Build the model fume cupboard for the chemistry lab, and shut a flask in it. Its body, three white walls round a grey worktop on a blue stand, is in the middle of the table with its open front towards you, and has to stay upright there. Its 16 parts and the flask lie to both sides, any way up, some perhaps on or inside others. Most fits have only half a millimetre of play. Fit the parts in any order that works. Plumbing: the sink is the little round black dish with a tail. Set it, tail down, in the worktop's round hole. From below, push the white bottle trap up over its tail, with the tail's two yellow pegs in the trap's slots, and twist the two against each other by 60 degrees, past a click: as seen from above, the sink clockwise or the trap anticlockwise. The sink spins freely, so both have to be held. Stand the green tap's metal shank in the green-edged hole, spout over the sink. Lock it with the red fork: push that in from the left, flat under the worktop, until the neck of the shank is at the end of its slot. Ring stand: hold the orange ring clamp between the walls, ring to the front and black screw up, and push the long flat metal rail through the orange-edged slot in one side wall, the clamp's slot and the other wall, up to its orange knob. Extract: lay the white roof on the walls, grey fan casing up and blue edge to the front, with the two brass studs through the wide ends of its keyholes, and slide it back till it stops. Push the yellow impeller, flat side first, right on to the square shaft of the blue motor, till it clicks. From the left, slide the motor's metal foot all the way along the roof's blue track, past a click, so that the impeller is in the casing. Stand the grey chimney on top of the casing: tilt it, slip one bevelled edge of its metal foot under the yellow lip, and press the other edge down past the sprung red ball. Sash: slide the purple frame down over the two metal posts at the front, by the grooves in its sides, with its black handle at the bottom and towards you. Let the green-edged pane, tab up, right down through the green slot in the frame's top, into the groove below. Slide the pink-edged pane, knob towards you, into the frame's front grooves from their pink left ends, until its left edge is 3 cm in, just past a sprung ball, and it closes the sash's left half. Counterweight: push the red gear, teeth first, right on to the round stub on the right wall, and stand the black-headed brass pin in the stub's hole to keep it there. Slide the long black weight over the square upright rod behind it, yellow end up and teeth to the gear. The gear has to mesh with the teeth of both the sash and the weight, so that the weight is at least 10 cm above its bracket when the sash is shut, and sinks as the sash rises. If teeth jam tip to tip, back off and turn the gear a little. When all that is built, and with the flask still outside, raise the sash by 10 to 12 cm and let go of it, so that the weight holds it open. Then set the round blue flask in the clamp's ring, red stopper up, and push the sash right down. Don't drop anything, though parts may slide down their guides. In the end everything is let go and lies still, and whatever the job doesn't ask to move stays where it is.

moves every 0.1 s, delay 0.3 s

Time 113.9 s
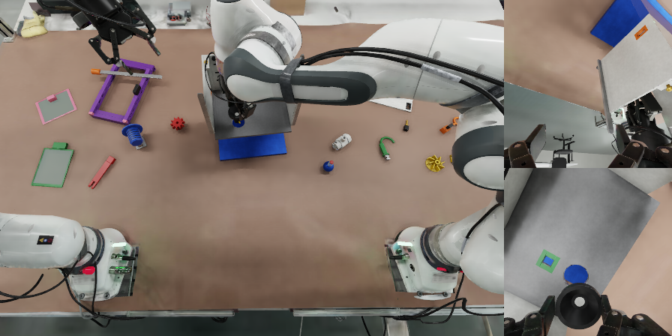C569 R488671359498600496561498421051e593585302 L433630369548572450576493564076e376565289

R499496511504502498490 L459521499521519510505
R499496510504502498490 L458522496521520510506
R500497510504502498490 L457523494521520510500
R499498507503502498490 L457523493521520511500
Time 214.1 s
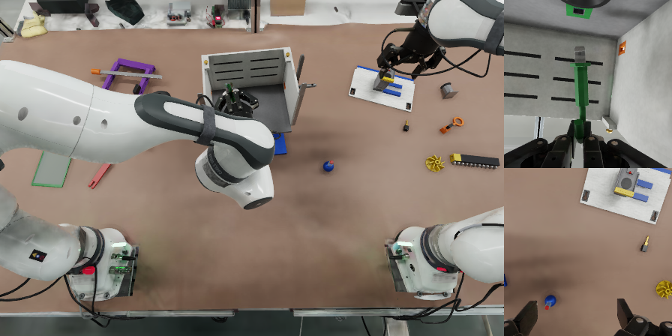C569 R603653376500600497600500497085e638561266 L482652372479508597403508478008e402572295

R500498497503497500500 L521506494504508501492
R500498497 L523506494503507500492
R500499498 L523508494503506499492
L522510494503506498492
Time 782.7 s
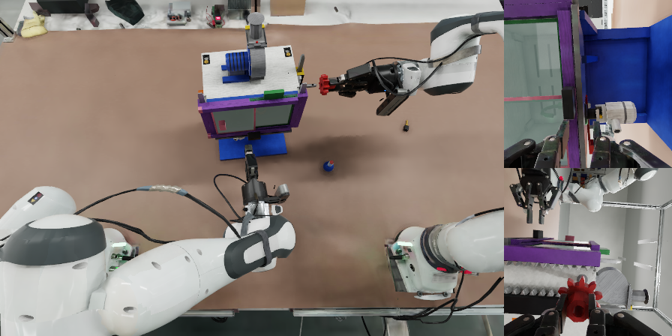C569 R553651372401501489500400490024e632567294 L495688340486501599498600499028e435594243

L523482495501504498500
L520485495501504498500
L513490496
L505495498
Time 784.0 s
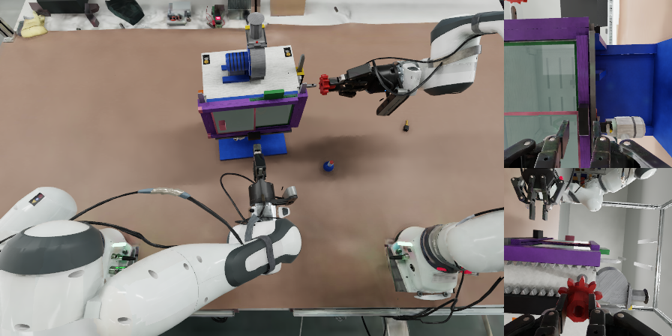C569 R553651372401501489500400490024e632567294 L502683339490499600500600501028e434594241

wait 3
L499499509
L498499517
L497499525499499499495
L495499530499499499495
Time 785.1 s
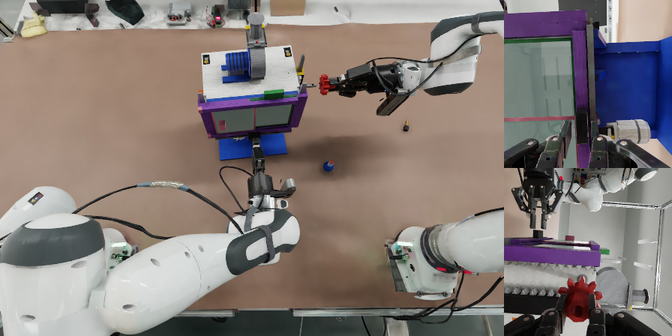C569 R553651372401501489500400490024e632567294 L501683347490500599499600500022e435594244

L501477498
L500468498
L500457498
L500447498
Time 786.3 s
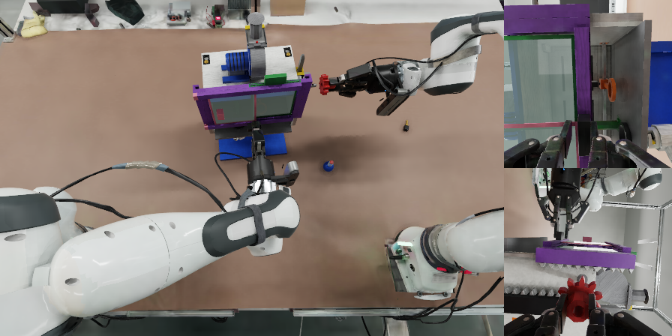C569 R553651372401501489500400490024e632567294 L501665349490504599501600496021e425582250

L498464498505499501500
L498465498505499501500
L498468498505499501500
L498471498505499501500
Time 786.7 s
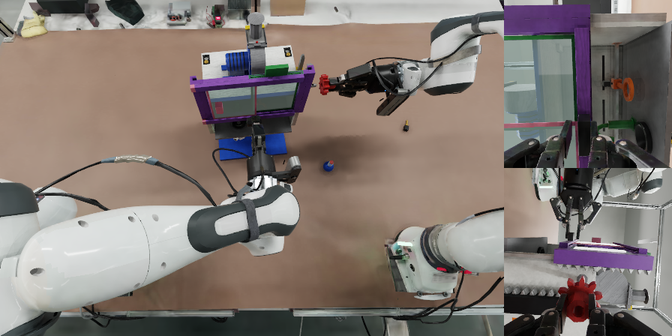C569 R553651372401501489500400490024e632567294 L501659349490505599501600495021e421578251

L498473498505499501500
L498473498505499501500
L498473498505499500500
L498473498505499500500
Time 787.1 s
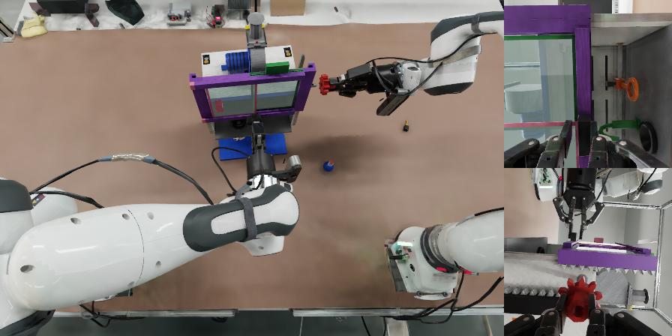C569 R553651372401501489500400490024e632567294 L501658349491504599500600496021e420578252

L498474498504498500500
L498481498
L500500500500500500500
hold
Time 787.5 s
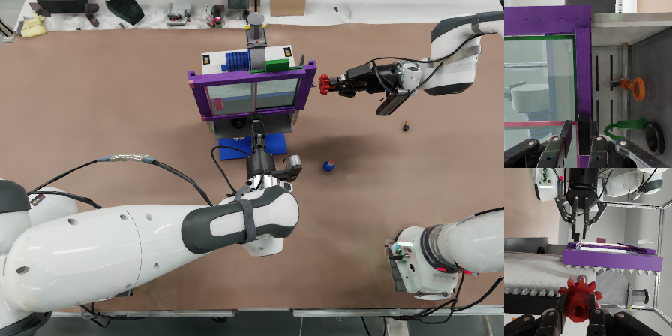C569 R553651372401501489500400490024e632567294 L501655349491502600500600498022e420577252

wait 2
L499497499
L498494499502499501500
L498491499
L498489499
L498489499
L498489499
L498489499
L498489499
L498489499
L498489499
L498489499
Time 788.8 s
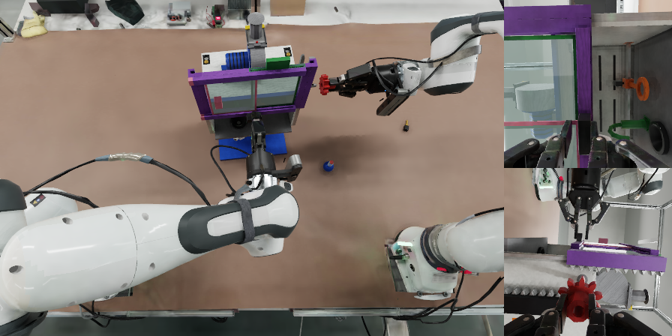C569 R553651372401501489500400490024e632567294 L501654349491501600499600498022e419577252

L498489499
L498489499
L498489499
L498489499
L498489499
L498489499
L498492499
L498495499
L498496499
L498493499
L498489499
L498489499
L498489499
L498489499
L498489499
L498489499
L498489499
L498489499
L498489499
L498489499
L498489499
L498489499
L498489499
L498489499
L498489499
L498489500503499500500
L498489500503499500500
L498489500504499500500
L498489500504499500500
L498490501505498500500
L498490501505498500500
L498490501506498500500
L498490502506498500500
L498490502507498500500
L498490502507498500500
L498491502508498500500
L498491502508498500500
L498491502507498499500
L498491502507498499500
L498491502507497499500
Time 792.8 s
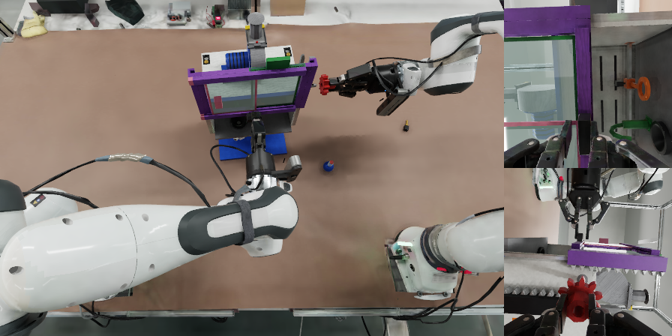C569 R553651372401501489500400490024e632567294 L501654349492501600499600499022e419577252

L498491502507497499500
L498491502507497499500
L498491502507497499500
L498491502507497499500
L498491502507497499500
L498491502507497499500
L498491502507497499500
L498491502507497499500
L498491502507497499500
L498492502507498499500
L498492503507498499500
L498490503507498499500
L498488503507497499500
L498486503507497499500
L498485503507497499500
L498485503507497499500
L498485503507497499500
L498485503507497499500
L498485503506497499500
L498485503506497499500
L498485503506497499500
L498485503506497499500
L498485503506497499500
L498486503506497499500
L498486503506497499500
L498486503506497499500
L498486503506497499500
L498486503506497499500
L498486503506497499500
L498486503506497499500
L498483503506497499500
L498481503506497499500
L498481503506497499500
L498481503506497499500
L498481503506497499500
L498481503506497499500
L498482503506497499500
L498482503506497499500
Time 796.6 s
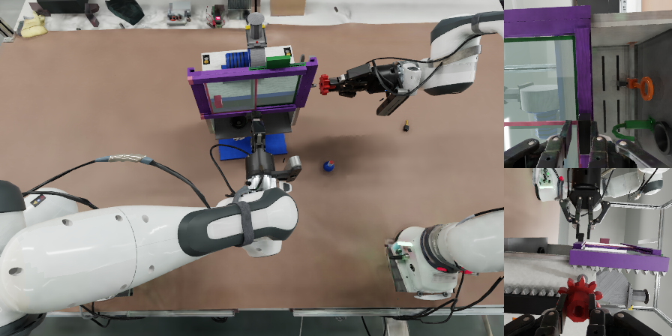C569 R553651372401501489500400490024e632567294 L501653349492499600498600501022e419577251

L498482503506497499500
L498482503506497499500
L498482503506497499500
L498482503506497499500
L498482503506497499500
L498482503506497499500
L498482503506497499500
L498483503506497499500
L498483503505497499500
L498483503505497499500
L498483503505497499500
L498483503505497499500
L498483503505497499500
L498483503505497499500
L498483503505497499500
L498483503505497499500
L498484503505497499500
L498481503505497499500
L498478503505497499500
L498478503505497499500
L498479503505497499500
L498479503505497499500
L498479503505497499500
L498479503505497499500
L498479503505497499500
L498479503505497499500
L498479503505497499500
L498480503505497499500
L498480503505497499500
L498480503505497499500
L498480503505497499500
L498480503505497499500
L498480503505497499500
L498480503505497499500
L498480503505497499500
L498480503505497499500
L498480503505497499500
L498481503505497499500
R497500500502500500490 L498483503505497499500
R494500499504500500490 L498486503505497499500
R491500499506500501490 L498486503505497499500
R490500499507500501490 L498486503505497499500
R492500500506500501490 L498486503505497499500
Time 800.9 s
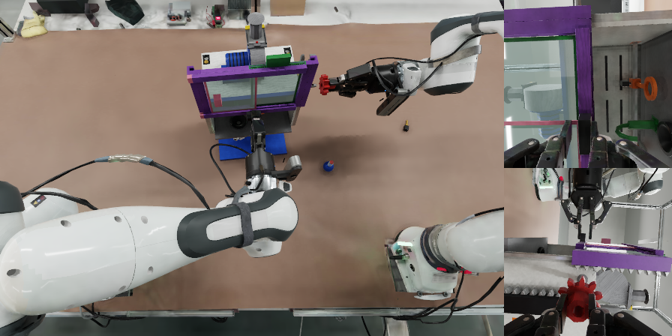C569 R553651372401501489500400490024e632567294 L501652349492498600498600502022e418577251

R494501501505501501490 L498486503505497499500
R496501502503501501490 L498486503505497499500
R497501502503501501490 L498486503505497499500
R497500502 L498486503505497499500
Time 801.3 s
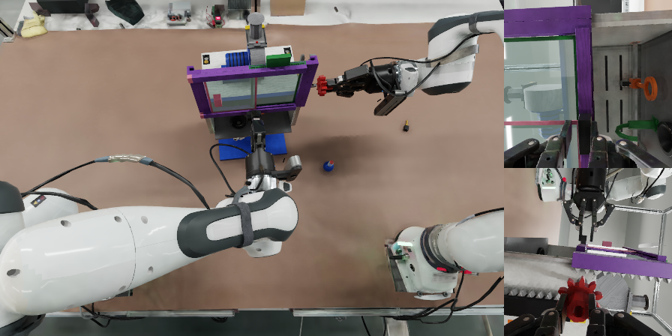C569 R551651371401502488500401486024e632567294 L501652349492498600498600502022e418577251

R497500502 L498486503505497499500
R496501502 L498486503505497499500
R495500502 L498486503505497499500
R495501501 L498486503505497499500
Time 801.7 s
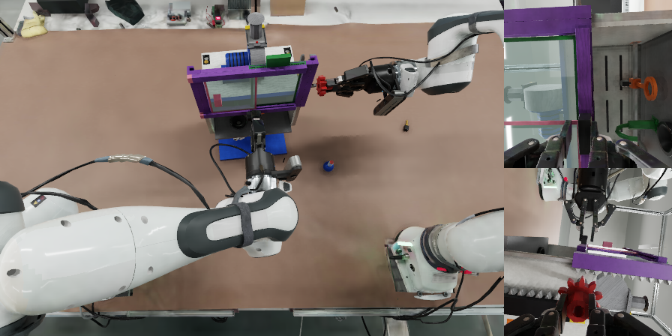C569 R551651371401502488500401484024e632567294 L501652349492498600498600502022e418577251

R495501501 L498486503504497499500
R496501501 L498486503504497499500
R496501501 L498486503504497499500
R496501501 L498486503504497499500
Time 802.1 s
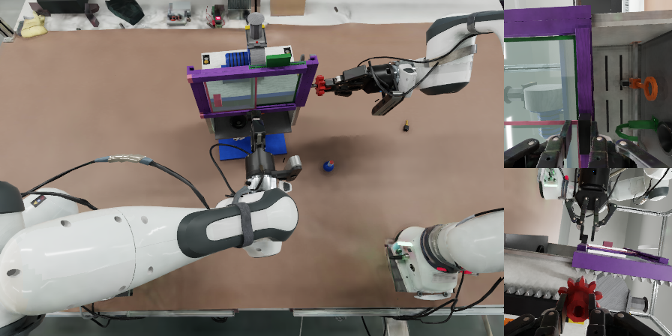C569 R550651371401502488500401483024e632567294 L501652349492498600498600502022e418577251

R496501500 L498486503504497499500
R495501500 L498486503504498499500
R495501500 L498486503504498499500
R492501499 L498486503504498499500
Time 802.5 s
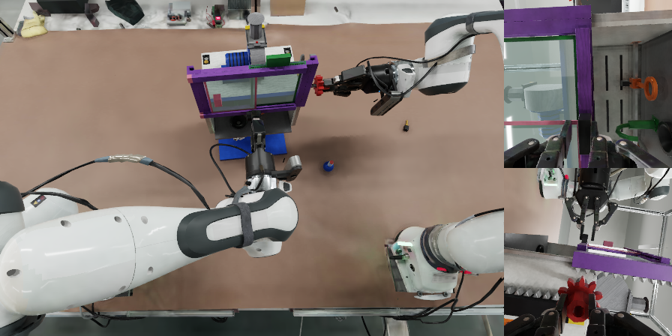C569 R549651371401502489500402483024e631567294 L501652349492498600498600502022e418577251

R490501499 L499487503504498499500
R489501498 L499487503504498499500
R489501498 L499487503504498499500
R489501498 L499487503504498499500
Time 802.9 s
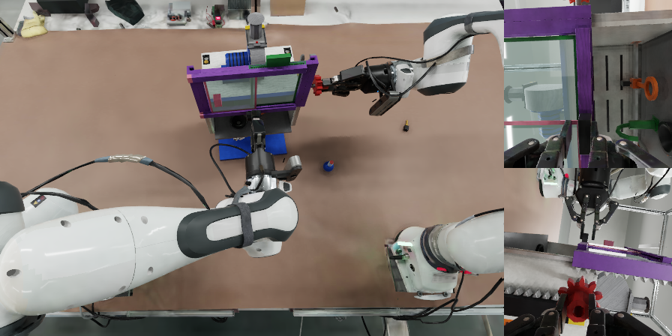C569 R548651371401502489500402483024e631567294 L501652349492498600498600502022e418577251

R489501498 L499487503504498499500
R491501498 L499487503504498499500
R494501499 L499487503504498499500
R497501499 L499487503504498499500
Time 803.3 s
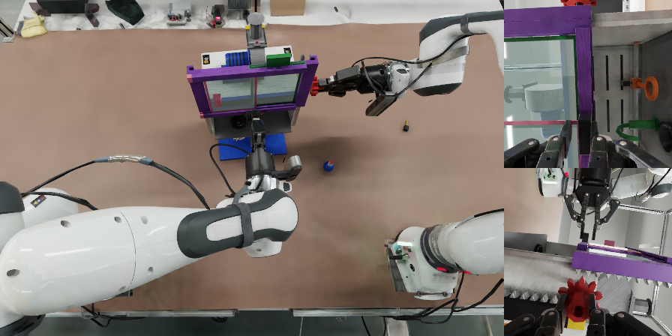C569 R545651371401502489500402483024e630567294 L501652349492498600498600502022e418577251

R498501499 L499487503504498499500
R498501499 L499488503504498499500
L499488503504498499500
L499488503504498499500
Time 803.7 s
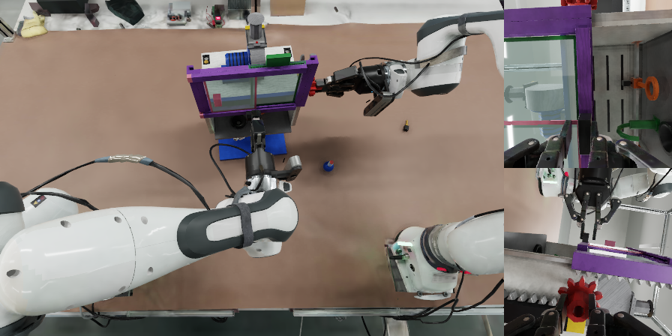C569 R544651371401502489500402483024e630567294 L501652349491497600498600502022e418577251

L499488503504498499500
L499488503504498499500
L499488503504498499500
L499489503503498499500
L499489503503498499500
L499489504503498499500
L499489504503498499500
L499489504503498499500
L500489504503498499500
L500489504503498499500
L500489504503498499500
L500490504503498499500
L500490504503498499500
L500490504503498499500
L500490504503498499500
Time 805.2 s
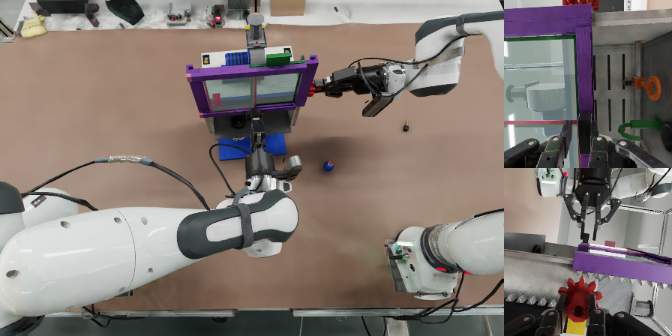C569 R543651370401501489501401483024e630567294 L501651349491497600498600503022e418577251

R497500500 L500490504503498499500
R493500499 L500490504503498499500
R489500498 L500490504503498499500
R485500498 L500494504
R486500498 L502510504
R485500498 L503521504495502501500
R484500497 L503522503495502501500
R483500497 L503522503495502501500
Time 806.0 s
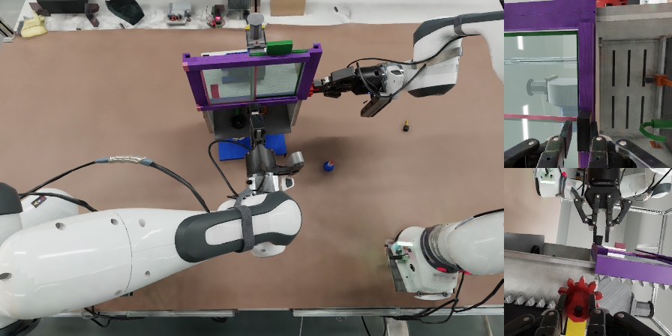C569 R542651370401500489502401483024e629567294 L500643349488490599500599510021e418576251

R480500497 L503522503495502501500
R478500497 L503519501496502500500
R478500497 L503513500
R480500497 L503507498
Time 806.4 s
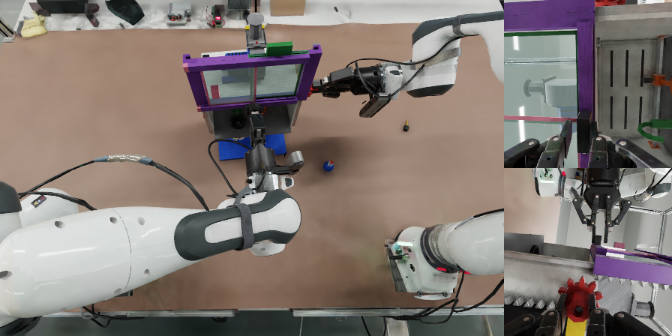C569 R541651370401500489502401483024e629567295 L500645349488492599499600508021e418576251

R484500498 L503504498
R489500498 L503503498
R491500498 L503502498
R491500498 L502501498
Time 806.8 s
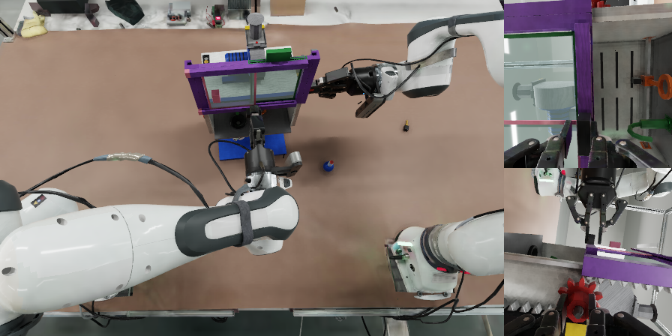C569 R538651370401500489502401483024e628567295 L500648350490495599498600505021e418576251

R492500499 L502499499
R492500499 L502499499
R492500499 L502499499
R492500499 L502499499
